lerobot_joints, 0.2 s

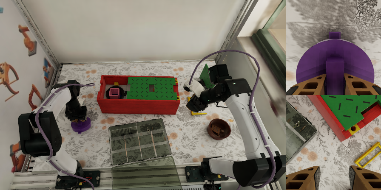R joints 4 75 81 -75 -21 -42, 265 -225 236, 30 38 -88, 77 -64 -1, 35. L joints 2 99 71 -68 -4 -1, 278 322 65, -12 3 -99, 7 -100 -4, 18. Camera -102 16 879, 54 -3 -84, -5 -100 1
{"right_j1.pos": 4.4, "right_j2.pos": 75.0, "right_j3.pos": 80.8, "right_j4.pos": -75.0, "right_j5.pos": -21.0, "right_j6.pos": -41.8, "right_grip.pos": 38, "left_j1.pos": 2.1, "left_j2.pos": 99.5, "left_j3.pos": 70.8, "left_j4.pos": -67.9, "left_j5.pos": -3.5, "left_j6.pos": -1.0, "left_grip.pos": 19}

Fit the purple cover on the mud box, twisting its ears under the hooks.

{"right_j1.pos": 4.4, "right_j2.pos": 75.0, "right_j3.pos": 80.8, "right_j4.pos": -75.0, "right_j5.pos": -21.0, "right_j6.pos": -41.8, "right_grip.pos": 39, "left_j1.pos": 1.7, "left_j2.pos": 98.0, "left_j3.pos": 80.4, "left_j4.pos": -79.0, "left_j5.pos": -3.6, "left_j6.pos": -1.7, "left_grip.pos": 0}
